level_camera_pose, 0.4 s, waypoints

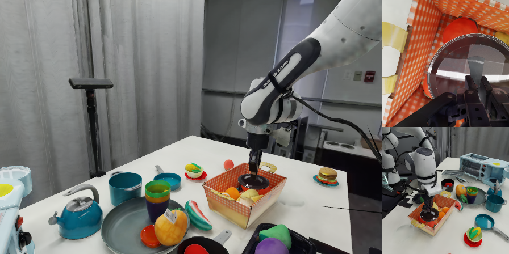R 243 374 717, 2 100 -2, -43 -1 -90, 11. Camera 477, 1 27 96, 100 -4 0
R561594429502600498457499410011

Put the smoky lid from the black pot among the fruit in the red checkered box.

R560598430500600500455500411004
